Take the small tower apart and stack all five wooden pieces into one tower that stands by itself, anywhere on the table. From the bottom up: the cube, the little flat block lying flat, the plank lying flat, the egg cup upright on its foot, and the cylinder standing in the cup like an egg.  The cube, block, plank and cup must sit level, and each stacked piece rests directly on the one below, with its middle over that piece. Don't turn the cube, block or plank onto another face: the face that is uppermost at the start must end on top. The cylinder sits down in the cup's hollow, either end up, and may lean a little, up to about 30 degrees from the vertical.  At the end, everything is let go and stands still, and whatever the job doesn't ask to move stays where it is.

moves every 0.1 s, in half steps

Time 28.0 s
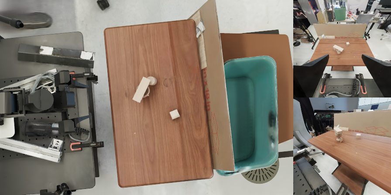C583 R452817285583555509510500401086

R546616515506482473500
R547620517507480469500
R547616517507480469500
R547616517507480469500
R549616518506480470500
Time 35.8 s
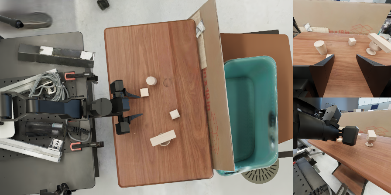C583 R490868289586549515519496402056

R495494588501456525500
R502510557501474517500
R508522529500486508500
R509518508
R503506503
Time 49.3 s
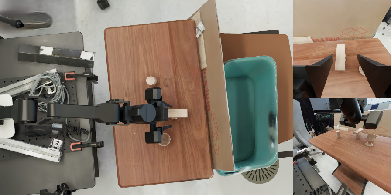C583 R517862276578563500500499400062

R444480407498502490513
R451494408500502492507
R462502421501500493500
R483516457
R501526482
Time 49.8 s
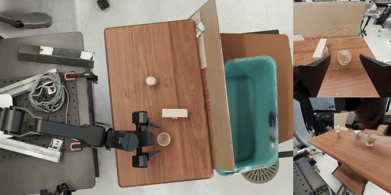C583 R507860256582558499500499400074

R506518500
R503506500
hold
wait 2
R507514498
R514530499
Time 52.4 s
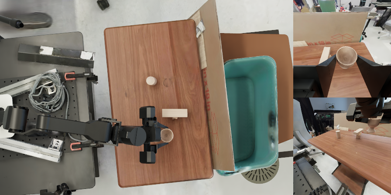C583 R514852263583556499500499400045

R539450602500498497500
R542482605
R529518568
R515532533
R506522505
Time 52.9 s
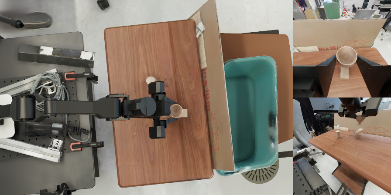C583 R521851280583556500501498400045

R501510501
hold
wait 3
R500514500
R500524500
R500530500
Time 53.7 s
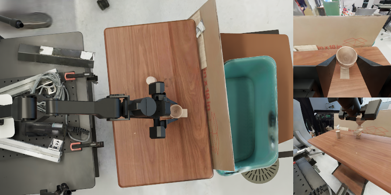C583 R522854280583556500501498400045

R500528500
R501520499
R501514499
R500510500
R499504501
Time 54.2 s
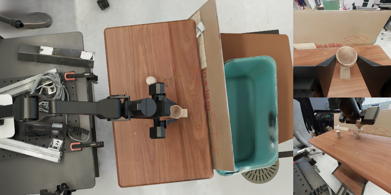C583 R522858280583556500501498400045

R499500499500500500521
R499502499500500500521
R500502500500500500512
hold
hold
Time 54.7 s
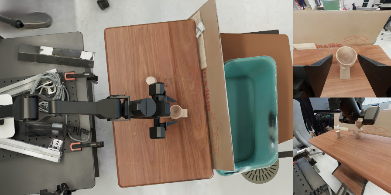C583 R522858280583555500501498400064

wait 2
R493484499
R487470499
R468452517
R453438536
R435458570500500503494
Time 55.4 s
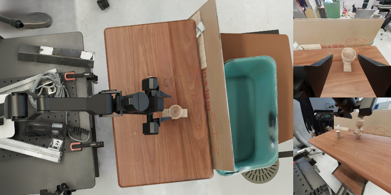C583 R516849283583556500501498400064

R421482594500500503494
R416514602
R419530599501502501500
R443556573
R464574551
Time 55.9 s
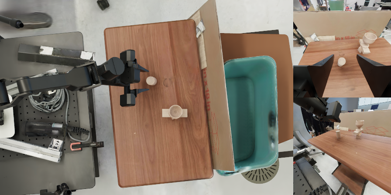C583 R496854307582557500501498400059

R490566523
R505548510
R508520500
R503504500
hold
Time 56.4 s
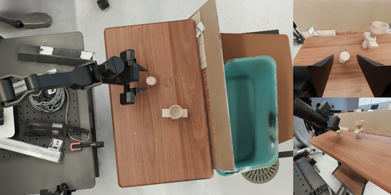C583 R496862309582557499500498400059

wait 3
R508516500
R516530501501500501500
R518538501
R518540501
R514532499
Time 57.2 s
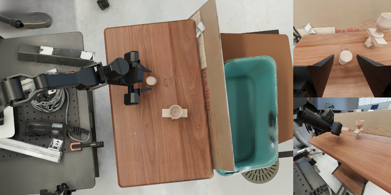C583 R500870309582557499500499400059

R508522500
R504510501500500500462
R503502500500500500462
R503498500500500500477
R501500499500500500494
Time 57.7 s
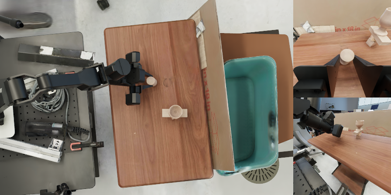C583 R500872309582557500500499400027

R501500501500500500494
R499502501500500500494
R500500500500500500504
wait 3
R500484500500500500505
R500468500
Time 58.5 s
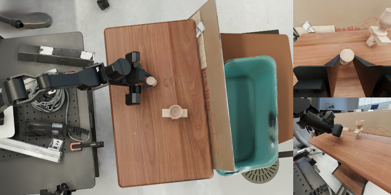C583 R500870309582558499500499400028

R501436496
R504414493
R509390484499500501500
R512380478496500504500
R525384458496498504500
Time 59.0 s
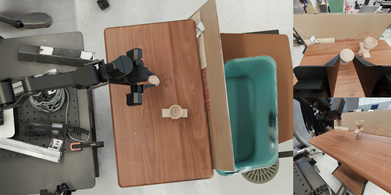C583 R502849307581559499500498400028

R537398442494498503500
R554440419
R566474403496500502500
R563498408497500503500
R556502416496500504500
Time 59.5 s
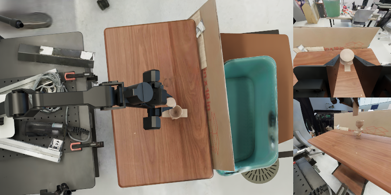C583 R518836284579561497500494400028

R534512452
R515526478
R506522497
R503508500
hold
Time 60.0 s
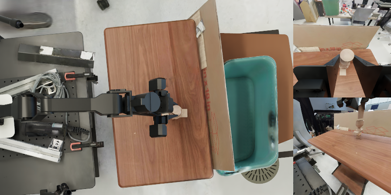C583 R521840280579562497501493400028

hold
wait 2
R500510497501496501500
R500524500500494503500
R503530500500494503500
R501532501499494504500
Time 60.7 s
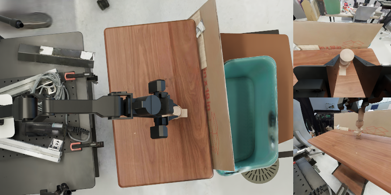C583 R521844280578563500504494400028

R500526500
R500520500
R501516499
R500512500
R500506500
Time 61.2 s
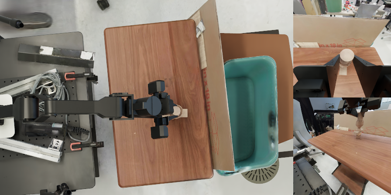C583 R521848280577563501506494400028

hold
R500500500500500500521
R500500500500500500521
R500500500500500500512
hold
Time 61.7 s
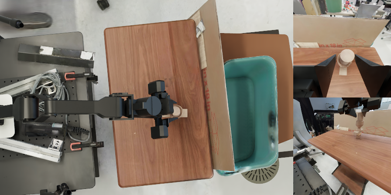C583 R521848280577563501506494400047

hold
hold
R494488500
R492476500
R470458500500500500527
R452444499500500500527
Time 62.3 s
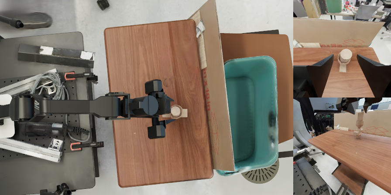C583 R517842280577564501506494400069

R433450498500500500526
R425462499500500500508
R439478498500500500506
R460484499
R482492499
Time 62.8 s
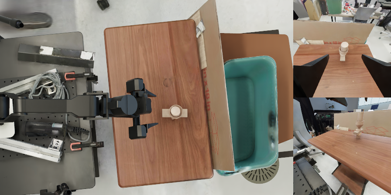C583 R503834280577563501506494400085

R493498499
hold
hold
hold
hold
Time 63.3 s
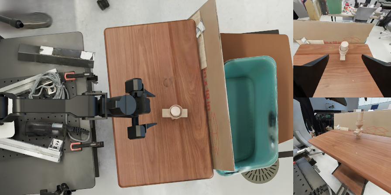C583 R503834280577563501506494400085

hold
hold
hold
hold
hold
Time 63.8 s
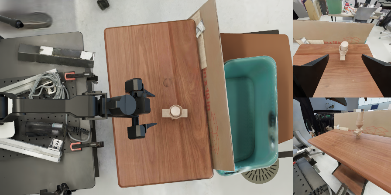C583 R503834280577563501506494400085

hold
hold
hold
hold
hold
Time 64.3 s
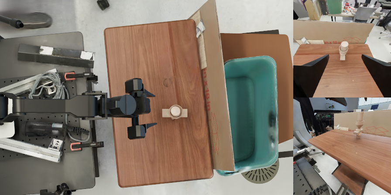C583 R503834280577563501506494400085

done
